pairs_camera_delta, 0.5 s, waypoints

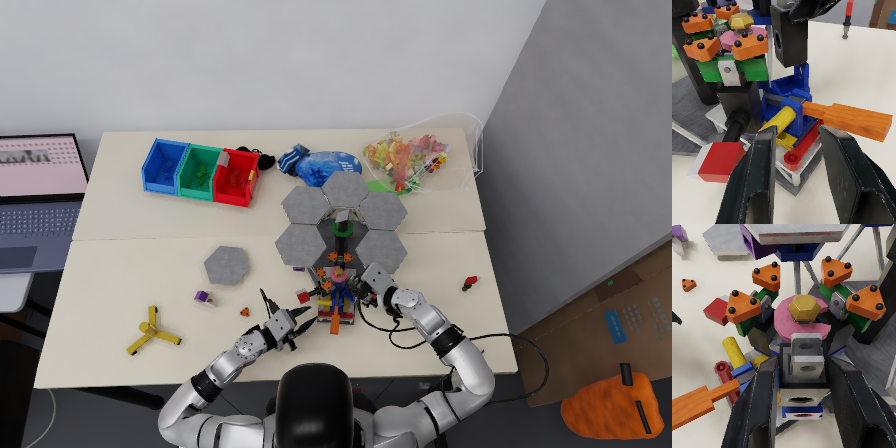R 44 139 1006, -72 -20 67, 57 -71 41, 26. L -61 212 1003, 79 -37 49, 56 76 -32, 23. Camera 1102, 1 -47 -88

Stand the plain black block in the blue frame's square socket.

R: position x=-5 y=-6 z=+1 rotation rx=+1.4 ry=+0.2 rz=+0.1 grip=-26 | L: position x=+0 y=+0 z=+0 rotation rx=+0.1 ry=+0.1 rz=+0.0
